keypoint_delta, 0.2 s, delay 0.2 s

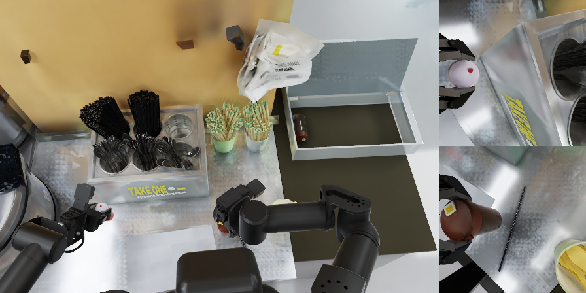R 0 1244 337, -12 99 -10, 65 0 -76, 59. L -417 1260 399, 21 81 54, 94 -1 -35, 42. Camera 1388, -1 89 45, 100 1 0

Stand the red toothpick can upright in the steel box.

R545431536542501503496506572 L565436491470501508549501482
